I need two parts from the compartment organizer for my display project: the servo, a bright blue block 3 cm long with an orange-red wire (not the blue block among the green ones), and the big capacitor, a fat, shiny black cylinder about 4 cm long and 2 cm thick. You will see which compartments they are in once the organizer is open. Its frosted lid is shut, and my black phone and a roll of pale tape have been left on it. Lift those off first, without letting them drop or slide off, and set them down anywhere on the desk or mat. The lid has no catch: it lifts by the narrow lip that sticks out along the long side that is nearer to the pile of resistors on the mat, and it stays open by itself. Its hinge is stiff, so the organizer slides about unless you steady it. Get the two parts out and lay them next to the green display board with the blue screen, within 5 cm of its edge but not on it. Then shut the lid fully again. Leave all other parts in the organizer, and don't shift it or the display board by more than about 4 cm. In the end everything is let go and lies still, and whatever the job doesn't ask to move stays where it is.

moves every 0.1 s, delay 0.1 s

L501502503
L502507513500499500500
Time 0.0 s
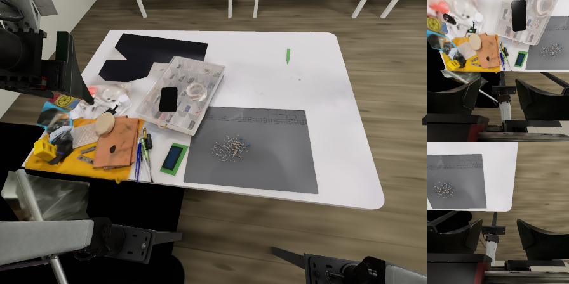C563 R592568286505589545599501488087 L417570315506589544599500486087

L506516527501498501500
L511527543501496501500
L516537556503494501500
L520543565505492501500
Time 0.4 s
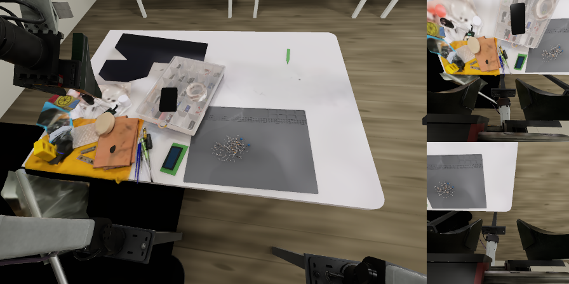C563 R592568286505589545599501488087 L421577324506590543599500485087

L525548570507490501500
L531551571509489501500
L535555569511488500500
L538555562512488499500
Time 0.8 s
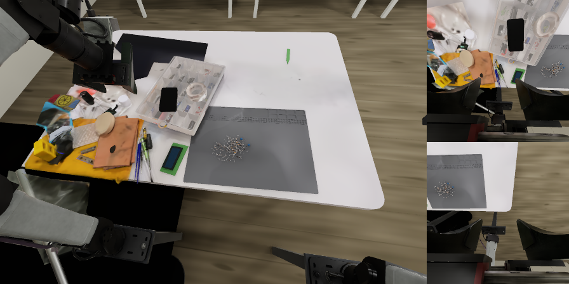C563 R592568286505589545599501488087 L432596342503590544599502490087

L538553556513488499500
L536547549513488498500
L532540541512489498500
L524531532511490498500
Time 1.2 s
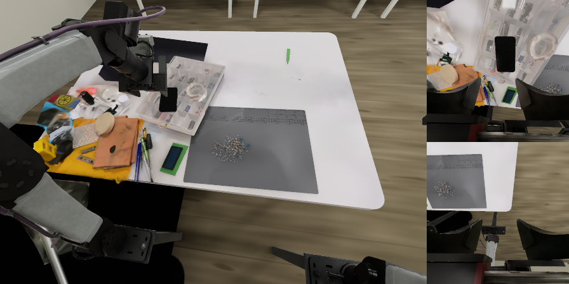C563 R592568286505589545599501488087 L445614353500587550600502496087

L515520524509492499500
L507509517507493499500
L501503512505495500500
L499502508503496500500
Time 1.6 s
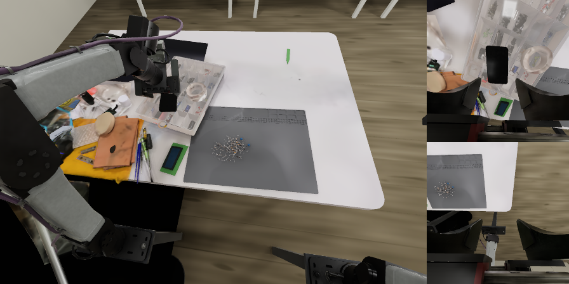C563 R592568286505589545599501488087 L449618358499583555600501501087

L499504505502497500500
L499504504501497500500
L499505503501497501500
L499505502
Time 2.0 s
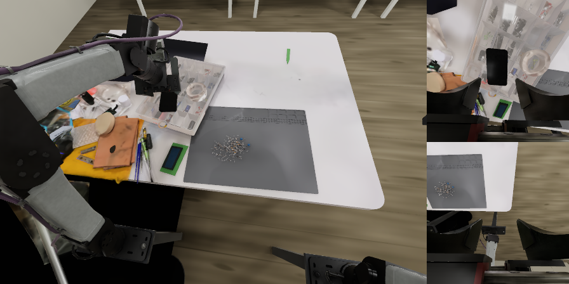C563 R592568286505589545599501488087 L449618359498583556600500502087

L499505501
L500503500
hold
hold
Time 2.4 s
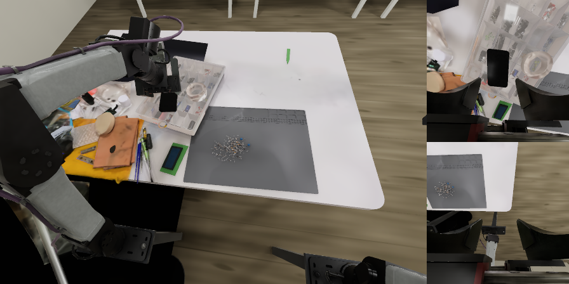C563 R592568286505589545599501488087 L448619359497582556600501504087

R500500503
R498502513502498500500
R495504529504495500500
R490508548506492500500
R482511567508489499500
R473512581512486500500
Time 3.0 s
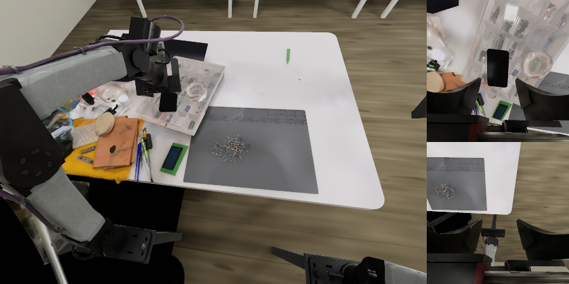C563 R589571296502589546600501494087 L448619359497582557600501504087

R463512592516485500500
R452511600519484502500
R437513604521483503500
R422515605523481505500
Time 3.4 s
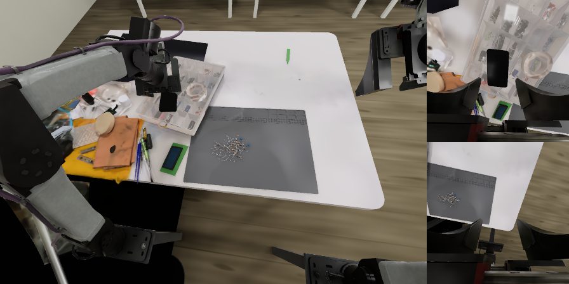C563 R577581322494585553599500513087 L448619359497582557600501504087

R408519599523480507500
R396520592524479509500
R387521583524479511500
R381521570523479512500
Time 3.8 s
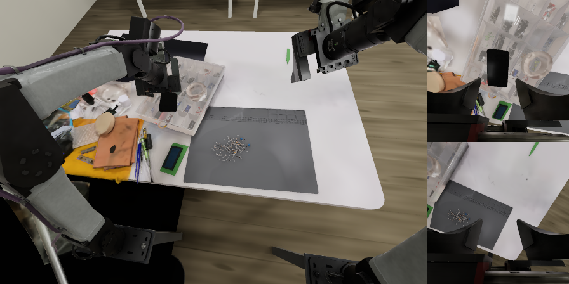C563 R547596347478577560594500535087 L448619359497582557600501504087

R378521557522480513500
R379519544521481514500
R384517531520482514500
R393514521519483514500
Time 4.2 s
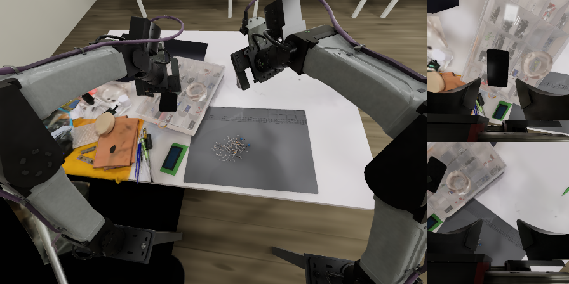C563 R511611359459566563584500554087 L448619359497582557600501504087

R405510514517485514500
R419505509515487513500
R436499508513490512500
R455492508510493511500
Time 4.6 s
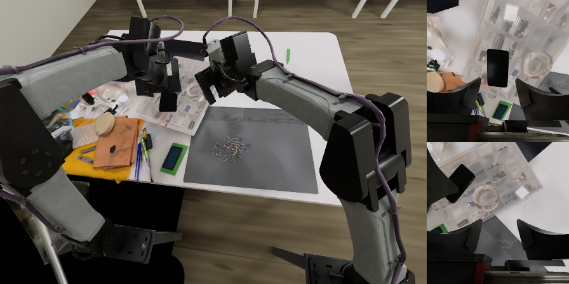C563 R487621359446558562575500566087 L448619359497582557600501504087

R472486509508496509500
R482484510506498508500
R486485509505498507500
R488488508504498506500
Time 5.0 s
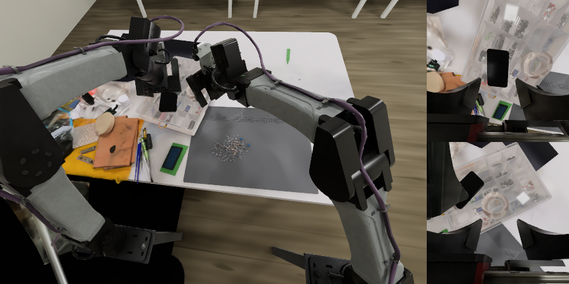C563 R483620360443553563574500567087 L448619359497582557600501504087

R489490506504498505500
R489492506503498505500
R491493505503498505500
R493496503502499503500
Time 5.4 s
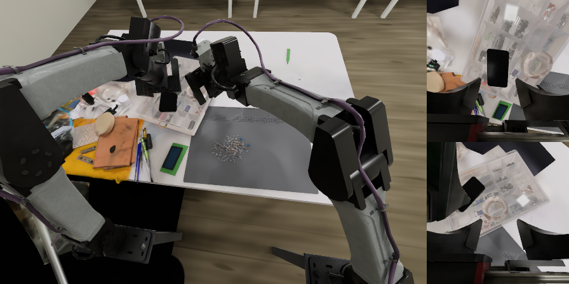C563 R481618361441550564573500568087 L448619359497582557600501504087

R496498500
R498500500
hold
hold
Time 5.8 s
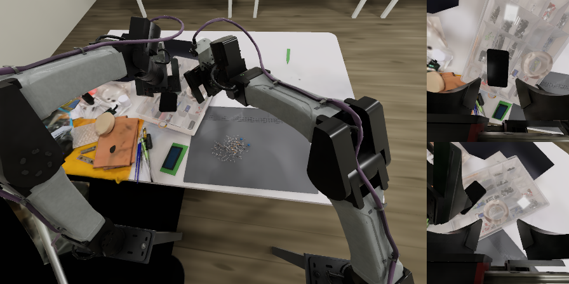C563 R480618361440548564573501568087 L448619359497582557600501504087

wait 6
R496510502501499501500 L499509506501500500500
R492519503502499502500 L498516512503500500500
R492520503502499502500 L497517512
R490521503502499502500 L498519513
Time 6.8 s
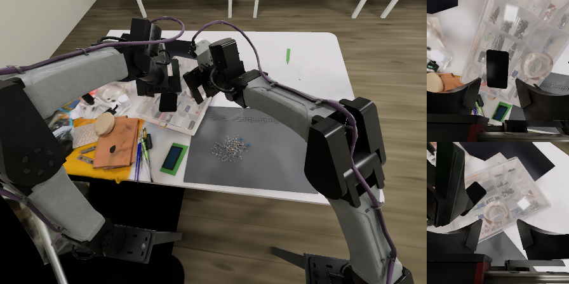C563 R478620363439546564573500569087 L449622360497582557600501504087

R491519503 L499515513503501500500
R491518504501499502500 L498513514504501500500
R494514504 L497511511504501500500
R494506505 L497510509503501500500
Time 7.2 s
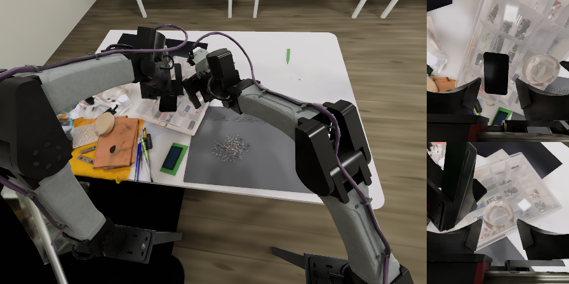C563 R476628363438546564572501569087 L449626362497582557600501503087

R494499506 L497509508
R493500506 L497509508
R493504505 L496510507
R493507504 L496511507
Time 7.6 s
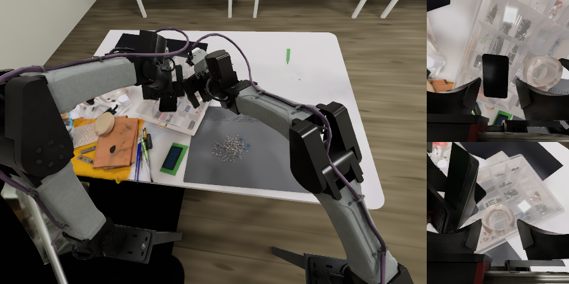C563 R474627366437543565572500569087 L449628363497581558600501503087

R495509503 L496510506
R498507501 L496508506
R500506498 L498506504
R500505496 L499505504
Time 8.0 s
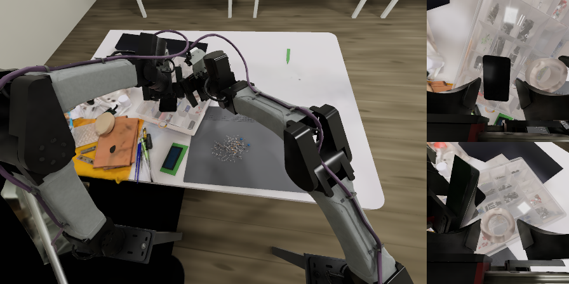C563 R473628368437542565572500569087 L449629363497581559600501504087

R500505496 L499505503
R501505496 L499505503
R500505496 L499505503
R501505496 L499505503
R501505497 L499505501
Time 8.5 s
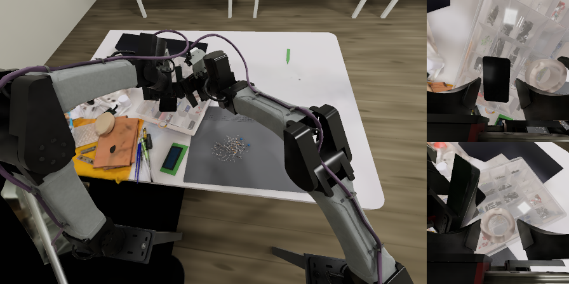C563 R473628368437542565572500569087 L449629364497580560600501503087

R500504497 L499505500
R501504497 L498505499
R501504497 L498504498
R501504497 L498504497
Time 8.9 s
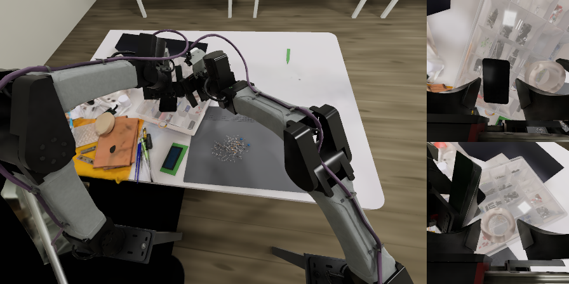C563 R473628367437542565572501569087 L449629365498579561600500503087

R501504497 L498504497
R501504497 L498504497
R501504497 L498504497
R501504498 L498504497
R501504498 L498504497
R501504498 L498504497
R501504498 L499504497
R501504498 L498504497
R501504498 L498504497
R501504498 L498504497
R500503498 L499504497
R500502498 L499504497
R500502499 L498504497
R500502499500500500476 L498504497498499501460
R500502499500500500476 L499504497498499501460
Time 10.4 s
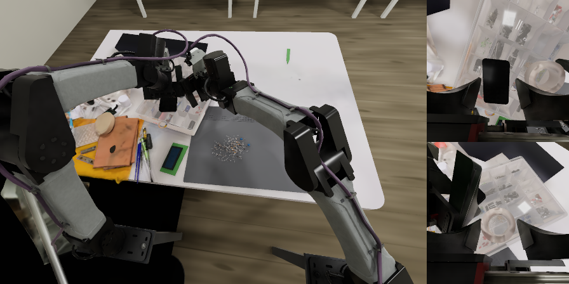C563 R472628367437542565572501570078 L449629365499579561600500502072

R502502500500501500485 L498504496498499501464
R503502501500501499489 L497504495498499501483
R503503501499501499489 L497503495498499501483
R503503501499501499489 L497504495498499501483
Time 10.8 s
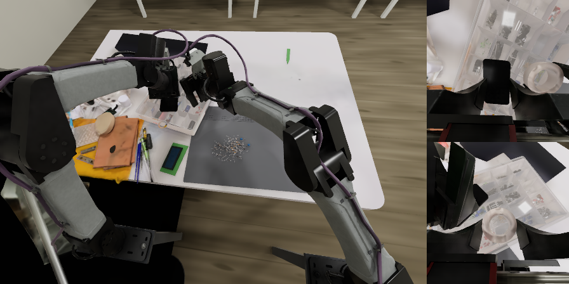C563 R472628367437542565572501570076 L449629366499579561600499502054

R503493501 L497495495
R503484501 L497486495
R503475501 L498477495
R503466501 L498467497
R502467503 L498468499
R501469504503501502490 L499470503
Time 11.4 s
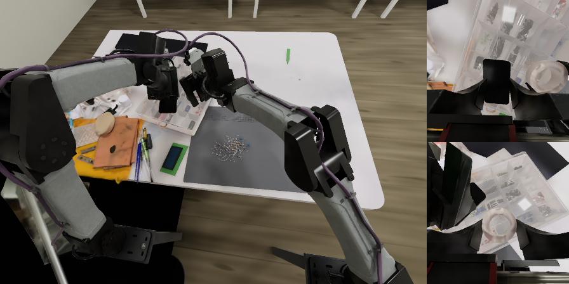C563 R473627365438548562572502570076 L448629362497583556600502502054

R500470506505501503490 L501471508505499499490
R499469507506501503490 L501471509506499499490
R499469507506501503490 L501471510507499499490
R499469507506501503490 L502471511507499499490
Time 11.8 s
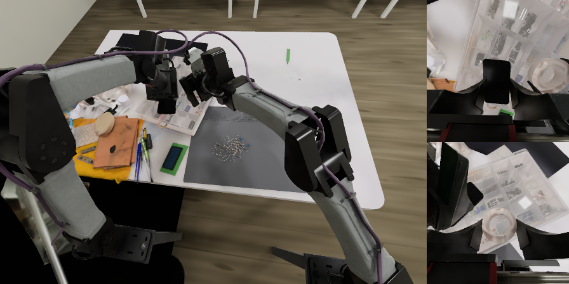C563 R473627365438549562572502570076 L448629361497584554600502502054

R499470507506501504490 L502472512508499498490
R498470507506501504490 L502474512508499498490
R498471508506501504490 L501480508507499499490
R497471508507501504490 L500483506506499499490
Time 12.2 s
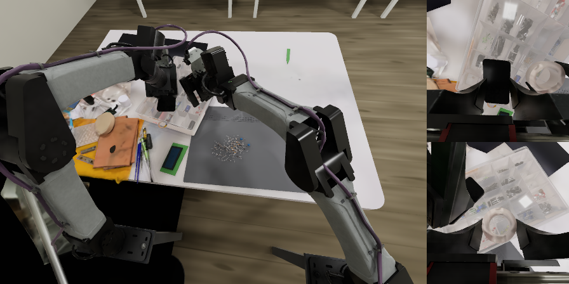C563 R473627364439550561572503570076 L448626363497583555600502502054

R497473508507500504490 L500484505505499499490
R497479507506500504490 L501485505505500499490
R498487506505500503490 L501488505504500499490
R498494505503500502490 L501493504503500499490
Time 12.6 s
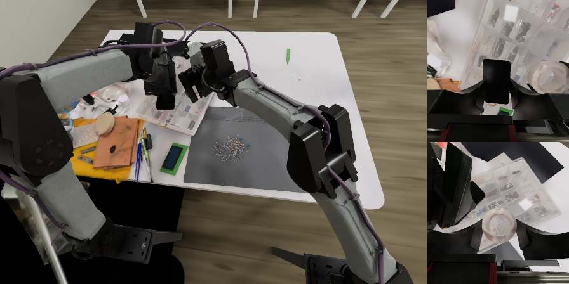C563 R473621366437546563572502570076 L448622363497582558600501503054

R499499504 L501498503
R500500503 L501501502
R500502502
R500504501
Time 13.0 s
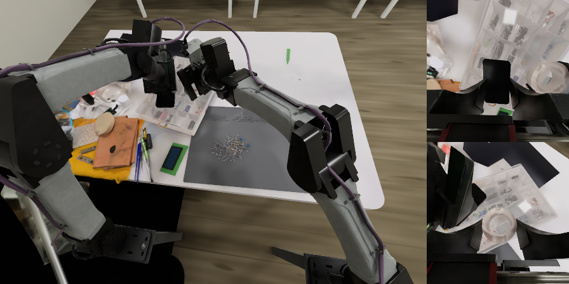C563 R472619366437544564572501570076 L448621364498581559600501503054

R500505500
R500506500 L500502499
R500506500 L500502499
R500506500 L500502499
R500506500 L500502499
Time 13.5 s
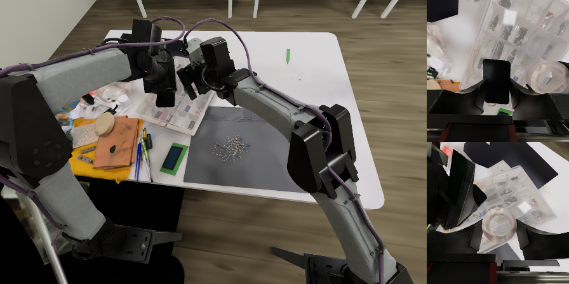C563 R472618367437543564572501570076 L448621364498580560600501503054

R500507499 L500502499
R500507499 L500502499
R501508499 L500502499
R501508499 L500502499
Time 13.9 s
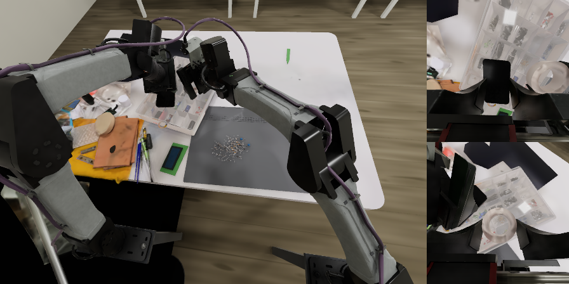C563 R472618367437543564572501570076 L448621364498580560600501503054

R516508503499504499490 L489502507499504500490
R530508507499508499490 L479501516499508500490
R542507508499511500490 L471501523499511500490
R540494510500511500490 L480503520499511500490
R542475516504513503490 L485513518497514500490
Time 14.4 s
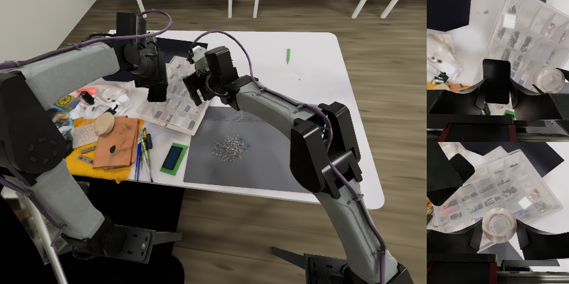C563 R479627366442548565575502566076 L438616371498577564600501502054

R544471516505514503490 L487523517494517500490
R548477513503515503490 L484524521493519500490
R538481510503512503490 L486522515493516500490
R539482511503512503490 L484521512493516500490
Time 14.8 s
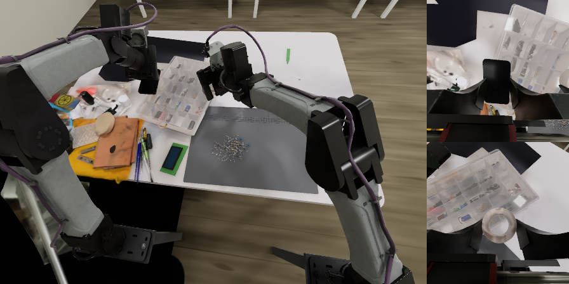C563 R492624371449547573582500557076 L431616379505577564600502491054

R541482511503513502490 L486521511493518500490
R547482511502514502490 L483522516492519499490
R539480509503512502490 L487525510492516499490
R542480510503513502490 L488528507491516499490
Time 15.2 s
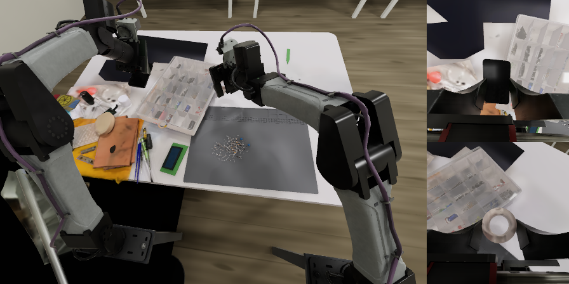C563 R503624374457547577588500548076 L422614387510576564598504480054

R543481510503514502490 L491532505490517498490
R547483509502515502490 L491532510491518498490
R539484507502512502490 L494532505491515497490
R535493506502511502490 L499542497491511497490
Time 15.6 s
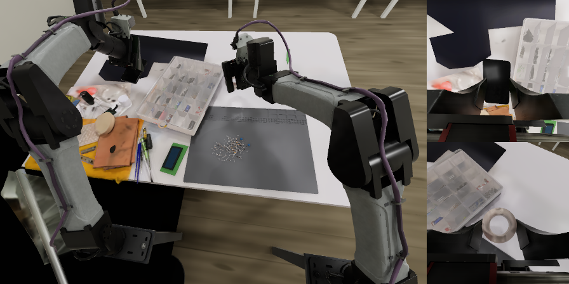C563 R514624377466547582592499538076 L416616393515576563595505470054

R529502504503509502490 L505551492491509497490
R520515501502507502490 L511558492491508496490
R514520500502505502490 L511562493492507496490
R509516501502504502490 L510555497494506496490
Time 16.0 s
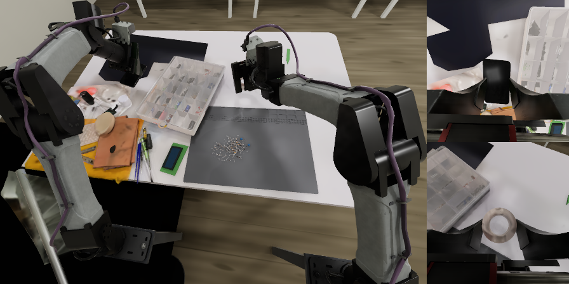C563 R520628377470546584594499534076 L415623391518579559594504467054

R507521501501504502490 L509551498495505497490
R507527500500503502490 L509546499496505497490
R507534498498503501490 L509545498496504497490
R508539496496503500490 L509544497496504497490
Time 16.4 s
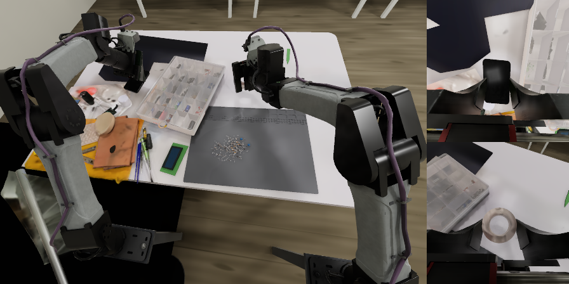C563 R519627379470540586594499533076 L415629391518579559594504466054

R508537495496503500490 L509541496495504496490
R508533495496503500490 L509540496495504496490
R508531496496503500490 L509539496495504496490
R508531496496503500490 L509540495494504496490
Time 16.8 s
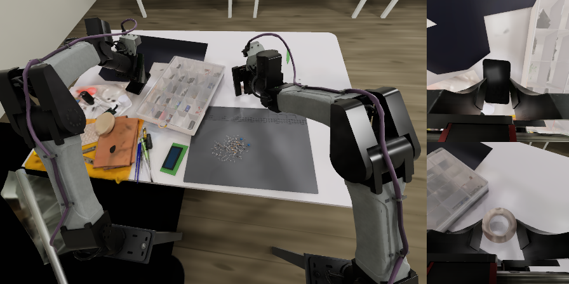C563 R519631379470541586594499533076 L415631392518578560594504466054

R508534496496503500490 L509542494494504496490
R508534495496503500490 L509542493493504496490
R509532495496503500490 L509539492493504496490
R509529494495503500490 L509536492494504496490
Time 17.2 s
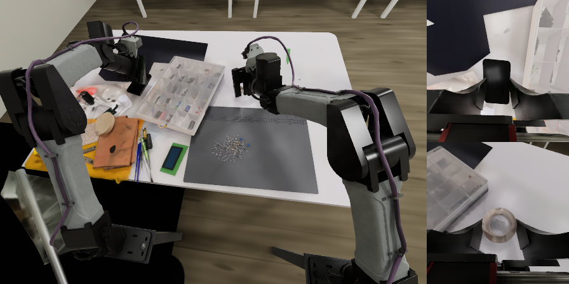C563 R519634379470540586594499533076 L415634392518578560594504466054

R509526495495503500490 L509534493494504497490
R508525495495503500490 L509533492494504497490
R509524495495503500490 L509531493494504496490
R509525495495503499490 L509531493494504496490
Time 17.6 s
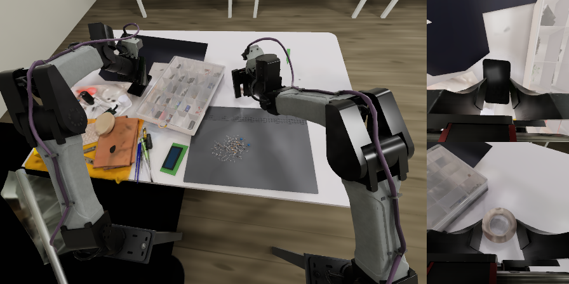C563 R519634379470540586594500533076 L415635392518578560594504466054

R508523495496503499490 L508529492494504497490
R506517496497502499490 L506521493495503498490
R503507498 L504508496498502499490
L503501499
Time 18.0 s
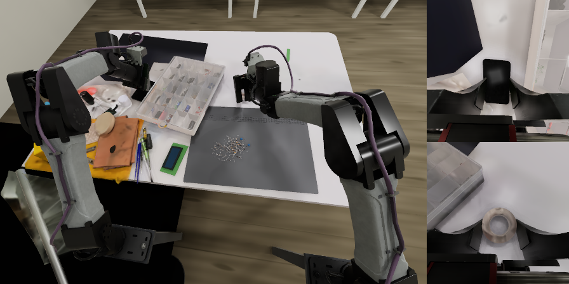C563 R521640377472544585595500531076 L416642390522580555593500463054

L503501499
L502501499
L502501499
L502501499
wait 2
R500499500500500500514 L500501499499500500514
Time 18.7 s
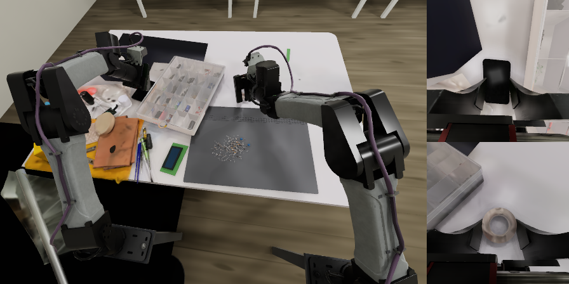C563 R521640377472544585595500531076 L416642390522580555593500463054

R500499500500500500513 L500501499499500500511
R500499500500500500511 L500501499499500500509
hold
hold
